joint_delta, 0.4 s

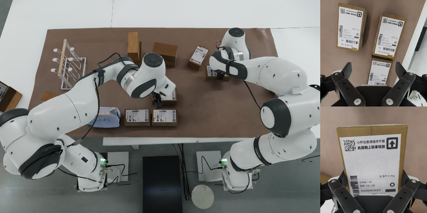R joints 3 -3 5 -134 -1 131 104, 492 -324 83, 0 0 -100, -100 6 0, 85. L joints -38 -17 -19 -130 -6 116 29, 278 38 191, -1 1 -100, -98 -19 1, 88. Camera -140 10 1135, 37 1 -93, -1 -100 -1

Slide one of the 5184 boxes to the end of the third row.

R500543500499495541504459 L545507519580513427402501
